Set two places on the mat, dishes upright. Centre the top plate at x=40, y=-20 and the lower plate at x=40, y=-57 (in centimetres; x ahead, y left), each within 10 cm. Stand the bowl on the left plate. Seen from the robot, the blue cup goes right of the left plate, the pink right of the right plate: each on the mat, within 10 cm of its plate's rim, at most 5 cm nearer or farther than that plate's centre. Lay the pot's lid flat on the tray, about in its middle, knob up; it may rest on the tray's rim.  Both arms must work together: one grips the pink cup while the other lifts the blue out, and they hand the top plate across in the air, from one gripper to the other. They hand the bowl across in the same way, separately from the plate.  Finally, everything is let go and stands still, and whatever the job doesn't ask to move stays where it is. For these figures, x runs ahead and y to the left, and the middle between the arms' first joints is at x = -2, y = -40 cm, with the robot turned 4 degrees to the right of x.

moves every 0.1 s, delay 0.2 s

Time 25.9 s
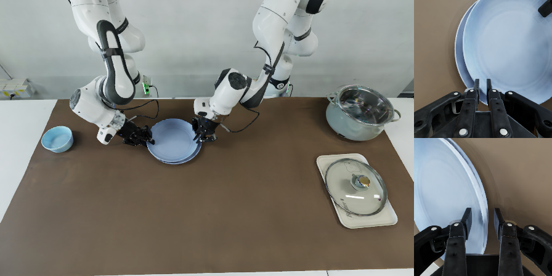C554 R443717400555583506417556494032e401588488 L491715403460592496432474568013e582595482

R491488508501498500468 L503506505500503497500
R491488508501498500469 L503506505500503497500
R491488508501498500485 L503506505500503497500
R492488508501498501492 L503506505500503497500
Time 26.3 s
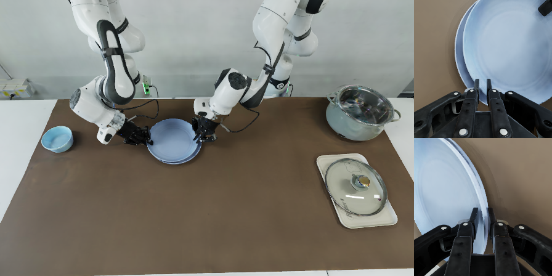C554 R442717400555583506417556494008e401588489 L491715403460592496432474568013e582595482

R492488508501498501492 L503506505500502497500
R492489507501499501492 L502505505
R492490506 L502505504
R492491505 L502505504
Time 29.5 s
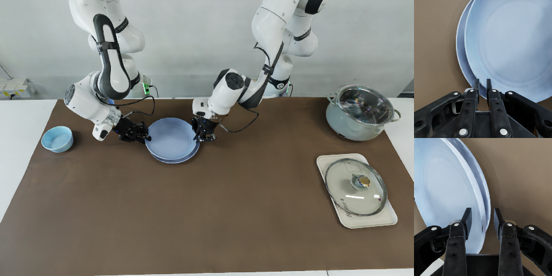C554 R439713402555583507417556495032e400587492 L491716405462593497433475570013e581595482

R501501500500499500468 L502500499
R502500500500499500469 L502500499
R502500500500499500485
R501500498500500500495 L502501500
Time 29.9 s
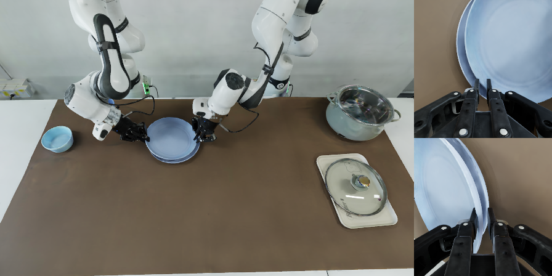C554 R440713402555583508417555494005e400587493 L491716404462593496433476570014e581595482

R501500498500500500495 L502501500
R501500498500500500495 L502501500
R501500498 L502501500
R501500498 L502501500
R501500498 L502501500
R501500498 L502501500
R501500498 L502501500
R501500498 L502501500
R501500498 L502501500
R501500498 L502501500
R501500498 L502501501
R501500498 L502501501
R501500498 L502501501
R501500498 L502501501
R501500498 L502501501
R501500498 L502501501
R501500498 L502501501
R501500498 L502501501
R500500498 L502501501
R500500498 L502501501
R500500498 L502501501
R500500498 L502501501
L502501501
L502501501
L502501501
L502501501
L502501501
L502501501
L506494502502498501500
L510487502503495502500
L517474503506489505500
L524462505509485507500
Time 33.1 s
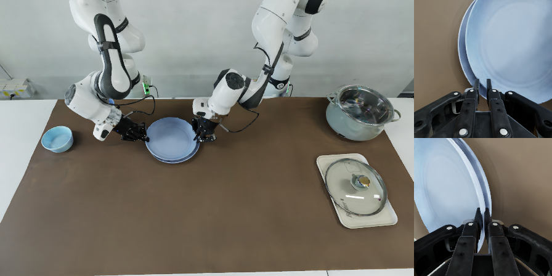C554 R440713402555583508417555493005e400587492 L491716404462593496432475569013e582595483

L523460507508486506500
R500495503 L524451510509486507506
R500488504 L524447512509484509506
R500485504 L520452513508486508506
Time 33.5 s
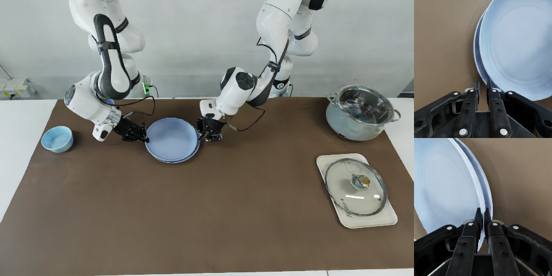C554 R440713401555583508417555494005e400587492 L498711403459591497424468557014e584593487

R502470505 L528453514509484509508
R502455507 L534455516511481510508
R513451510499499499495 L539459517511480511515
R524453512 L543463518511481511509
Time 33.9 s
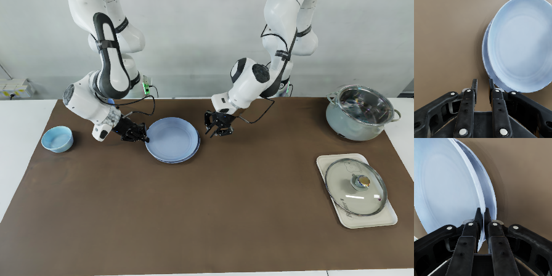C554 R441709400555583508417556495005e400587494 L507701404454589498418458539027e589589496

R527464515498499499495 L535468518509484510508
R537478516499498499495 L533470518508485510509
R543488516499499498495 L531470518508485510510
R543494514499499497495 L527471517507486510508
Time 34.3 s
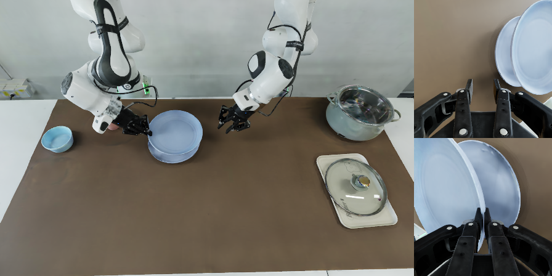C554 R448697400557582507418557494005e400586499 L521696406448585497416450519036e593587506

R542496511498500496495 L524472515507486510509
R537497508498501497495 L518474514506487510508
R532499507498502497495 L513476513505488509508
R527500506498502498495 L508477512504490508500
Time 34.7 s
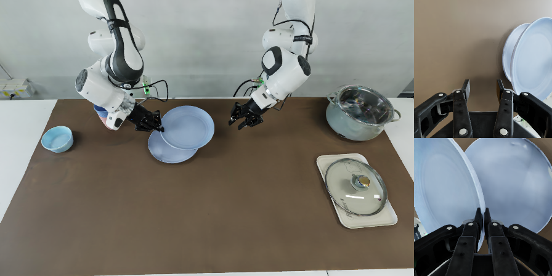C554 R460696403559580508420559492005e401586501 L531693408444583496417444501054e595586513

R518502505 L501478510503494507500
R513503505 L491481508501497507500
R510503504 L484483506500499506500
R510503504499501498496 L481486505499500506500
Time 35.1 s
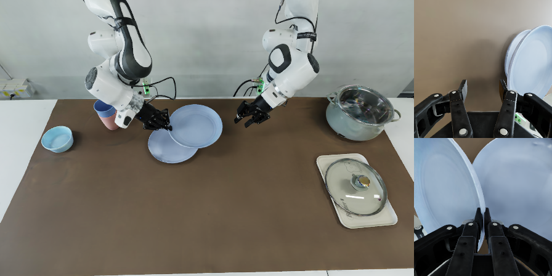C554 R466695403560580507421560492005e402586501 L536692409443582494419442492053e597586517

R510503504 L479487504499500505500
R511503504 L477488504499500505500
R511503503 L477489502499500505500
R511503503 L477491501498500504500
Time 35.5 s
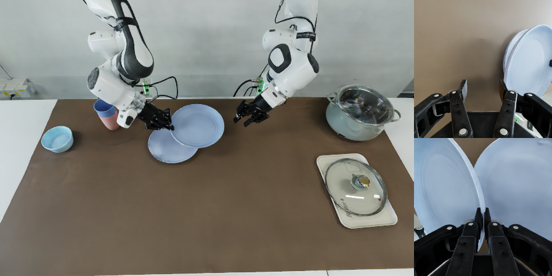C554 R468695404560579508421561492005e402586501 L534693410442581495419442491053e596586517

R509503503 L479491500498500504500
R507503502 L481490499498500504500
R506503502 L483489499498500504500
R505502502 L484488498498500504500
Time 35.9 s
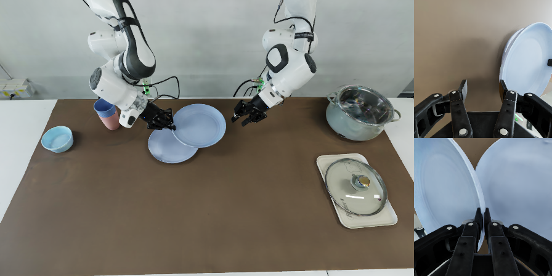C554 R469695404560579508421561492005e403586501 L532693411442581495419442491053e596586517

R505502502 L485488498498500504500
R505502502 L485488498498500504500
R505502502 L485488498498500504500
R505502502 L485488498498500504500
R504502502 L485488498498500504500
R502503503 L486488498498500504500
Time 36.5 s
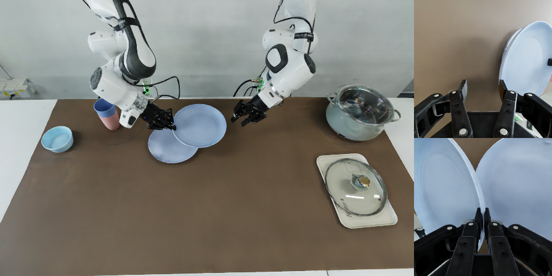C554 R470695404561579507421561492005e403586501 L532693411441581495420441491053e596586517

R500502502 L490489497498501503500
R499501502 L494491497
R499501501 L497493498
R499501501 L498494498
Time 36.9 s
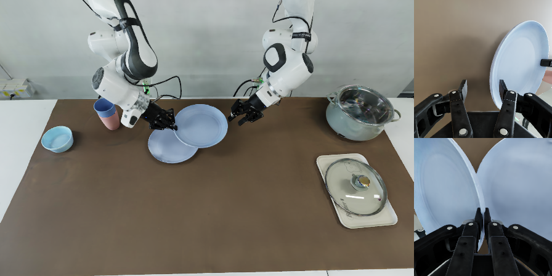C554 R471696404561579506421561492005e403586501 L529692411440580494421439491053e596586517

R499501501 L498495499
R499501501 L498495499
R499501501 L498495499
R499501501 L498495499
R499500501 L498495499
L498495499
L499496500
L500497500
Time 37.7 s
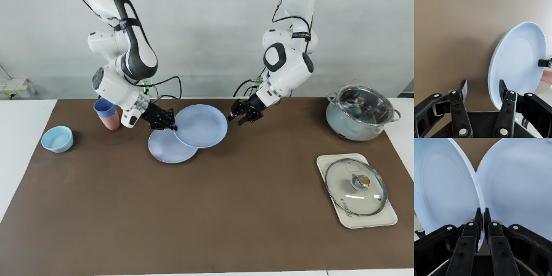C554 R471696404561579506421561493005e403586501 L529691410439579494421439491053e596586517

L500498501
hold
hold
L495502503501500500500
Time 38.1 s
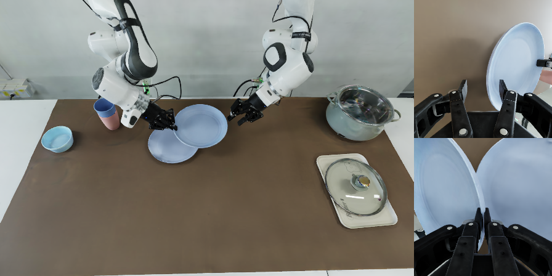C554 R471696404561579506421561492004e403586501 L528690410439579493421439492053e596586517

L488504504503500501500
L484508504503500501500
L484511503503500500500
L488512500503499500500
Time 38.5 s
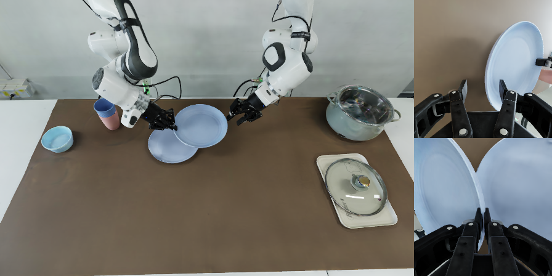C554 R471696404561579506421561492004e403586501 L526690411438578494422438492053e595586517

L490514497503499499500
L492514495
L491514494
L491514493
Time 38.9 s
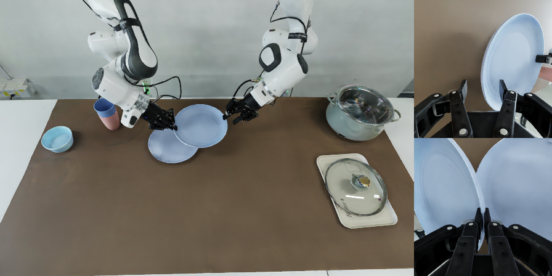C554 R471696404561579506421561492004e403586501 L523692413438578496422438492053e595586515

L491513493
L491513494
L493511494
L495509494
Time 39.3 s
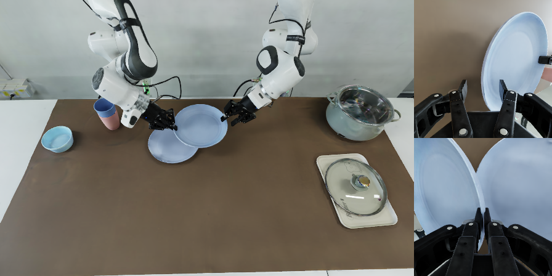C554 R471696404561579506421561492004e403586501 L521695412438579496422438492053e594586513

L496507494
L497506494
L497506495
L498506496500499500460
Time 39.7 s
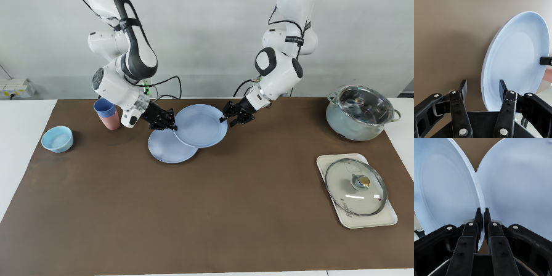C554 R471696404561579506421561492004e403586501 L521696412438579496422438491053e594586512

L498504497501499500460
L499502498500499500460
L499501498500499500465
L500501499500499500482
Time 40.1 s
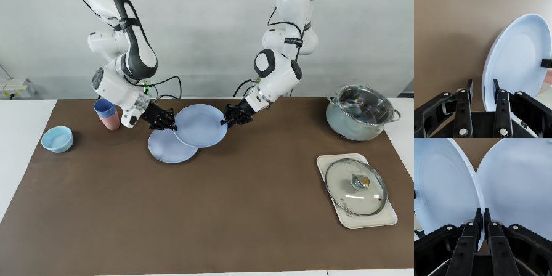C554 R471696404561579506421561492004e403586501 L520697411438579496422438491018e594586510

L500501499500500500489
L501502500500500500495
L501502500500500500495
L501502500500500500495
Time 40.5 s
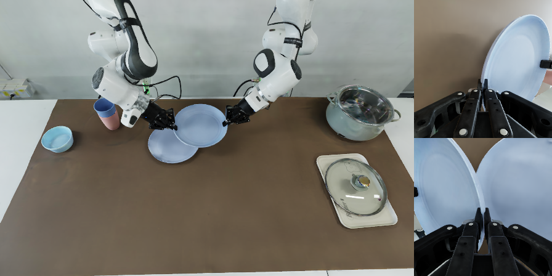C554 R471696405561579506421561492004e403586501 L520697411438578496422438490005e594586510

L501502500
L501502500
L501502500
L501502500
L502502499
L502502499
L502501499
L502501499
L502501499
L502501499
L502501499
L502501499
L502501499
L502501499
L502501499
L502501499
L502501499
L502501500
L502501500
L502501500
R500500500500500500518 L502501500
R500500500500500500518 L502501500
R500500500500500500518
R500500501501500500507
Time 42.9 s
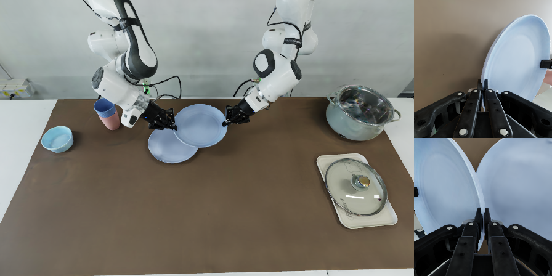C554 R471696404561579506421561492015e403586501 L520697411438578496422438490005e593586510

R501503502 L498497503
R502504502 L497495503
R501504502 L497495503
R501504502 L497495503
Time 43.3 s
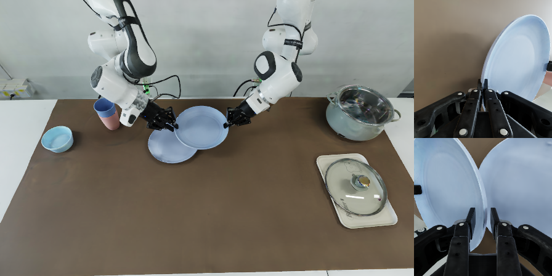C554 R470695404561579505422562492022e403586502 L521698410438579496422438490005e593586509

R501504502 L497495503
R502504502 L498495502
R502504502 L498495502
R497498501 L499496502
R492492500 L500498502
R482481498 L507500502
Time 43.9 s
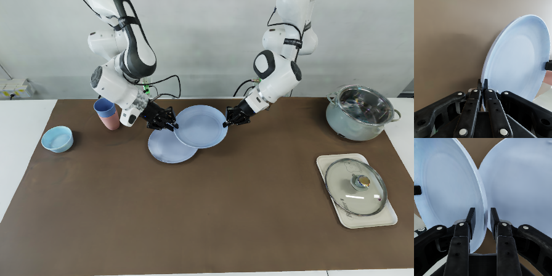C554 R470695405562579506422562492022e402585502 L520697410438579495422438491005e593586509

R473471497 L515502503
R474474498 L516502503
R467479499499500503500 L530504504
R462486501500500505500 L541506506
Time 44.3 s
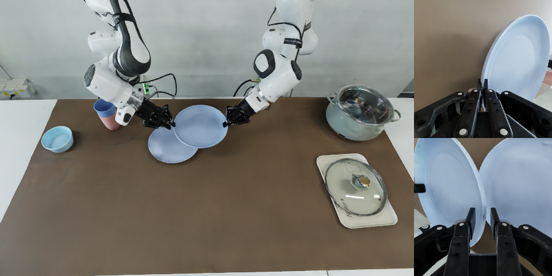C554 R465689403563577506423564492022e401585504 L521697410438578495422438491005e594586510

R461492501500500506500 L547507507
R459498502500500506500 L552507509
R459502502500500506500 L554507510
R458505503500500506500 L555507511500501498495
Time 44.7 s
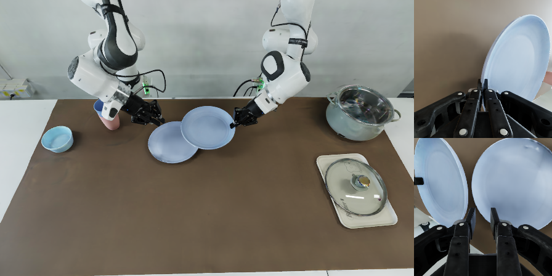C554 R455684403562578505422562492022e399585508 L531699410438578495423437490005e595586512

R466506504500499506500 L545506510
R465507505500499506500 L545506511
R463507506499498506500 L546507511
R459507505499498506500 L551508512
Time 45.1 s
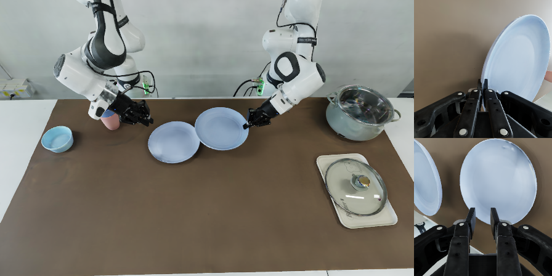C554 R445684402559580505420560494022e398585510 L544700410438578494422438490005e597586514

R465506506499498505500 L544507511
R464506506499498505500 L545507511500501500495
R463507506499498506500 L546507511
R459507506499497506500 L550507512
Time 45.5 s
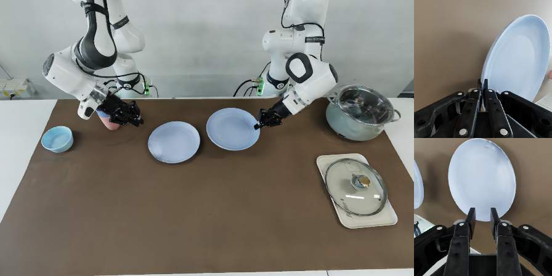C554 R436685402557582505418557494022e397585510 L556702411438578493422438491005e599586516

R466506505499497505500 L542506512
R465506505499498505506 L543507512
R462506504499498506506 L544510512
R458506504499498506506 L548512512
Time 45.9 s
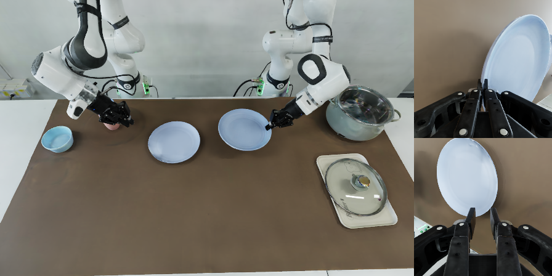C554 R426686402555583505417555494022e397585510 L568703412438578492422438491005e600586516

R467505504499497505500 L538510511
R463504503499497505500 L530519510
R458505502499497506500 L524528509
R458504501499497507500 L521533508
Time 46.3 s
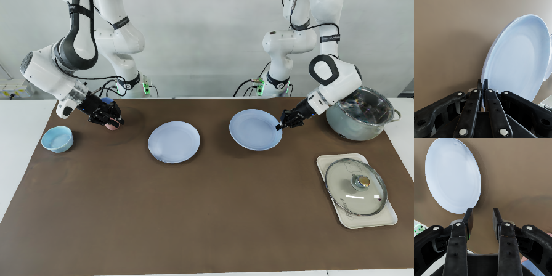C554 R416687403552585505415553494029e396585510 L579705413438578491422438492005e601586515

R453504500499498507500 L517534506
R451505500499498507500 L513532503501501499495
R455505499500497506500 L509528501
R453506499500497506500 L507523500
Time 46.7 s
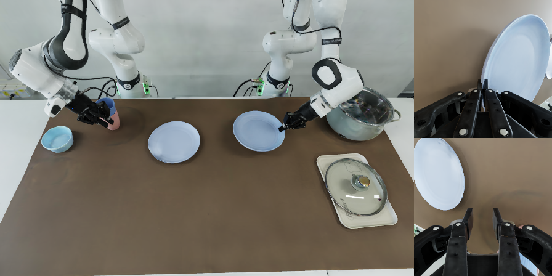C554 R404688403549587503413549493029e395585511 L583712415438578493422438493005e602586511

R451507498500497506500 L505520500
R453509497501497506500 L504517499
R451511496501497507505 L503517499
R449512495502497507505 L503518499
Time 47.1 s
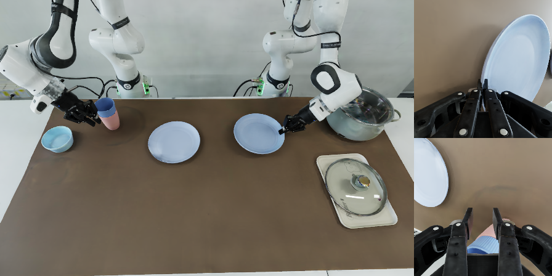C554 R391688404546589501411546493029e394585511 L584716415439579494422438493005e603586507

R452512494502497507505 L503517500
R450512494502497506500 L502515500
R448512494502497507500 L502512500
R451512495502496506500 L502510500
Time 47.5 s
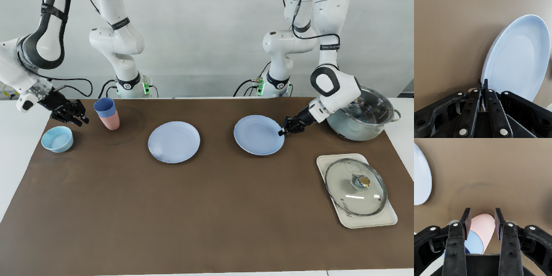C554 R379689404542591501410542493033e393585508 L584718415439579494422438493005e603586505

R449512495502496507500 L502509499
R448512495503496507500 L502509499
R451512495503497506500 L502509499
R449512495503497506500 L502508499501499500517
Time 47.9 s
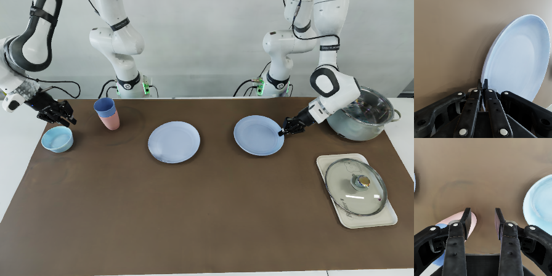C554 R366690404538592500408538492033e391585505 L584719415439579494422438493005e603586505

R446512495503497507500 L502508499501499500517
R450512495503497507500 L502507500501499500517
R448512495503497507505 L502506499500499500505
R447512495503496507505 L502506499
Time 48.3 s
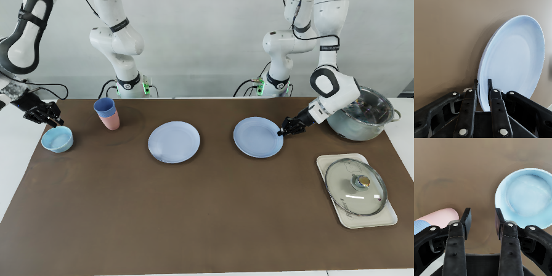C554 R353691404535594500407535493033e389586500 L584719415439579494422438493021e603586505

R450511496503496506505 L502506499
R448514496503496506500 L506501500
R447515496503497507500 L510497501
R450516496503497507500 L512494501
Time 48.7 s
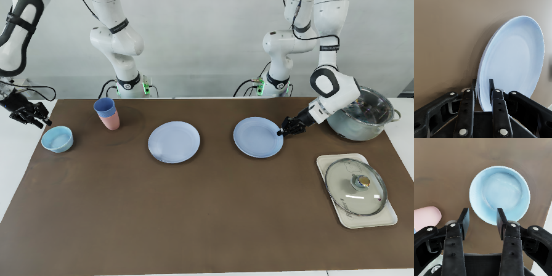C554 R341692404532595499405532493039e386587496 L584719415439579493422438493021e603586505

R461523496503497506500 L516487502
R471529496503496505500 L518481503
R479532495503496505500 L519478504
R483531495502497505500 L517477506
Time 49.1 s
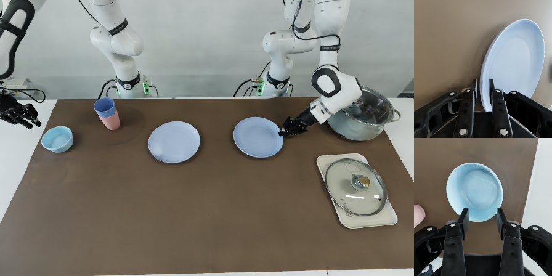C554 R331695404529596500405529493039e384589491 L587718414439579492422438492021e603586506

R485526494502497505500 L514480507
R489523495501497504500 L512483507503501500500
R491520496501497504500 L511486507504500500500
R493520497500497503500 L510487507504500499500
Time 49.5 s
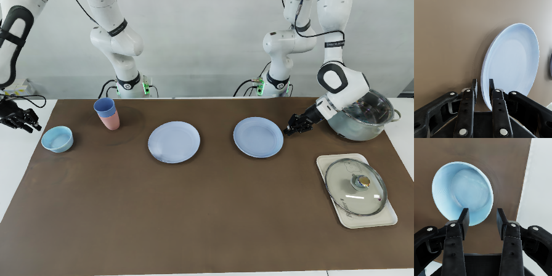C554 R329701404528596502404528493039e383590487 L591713414438578491422438494021e604586509

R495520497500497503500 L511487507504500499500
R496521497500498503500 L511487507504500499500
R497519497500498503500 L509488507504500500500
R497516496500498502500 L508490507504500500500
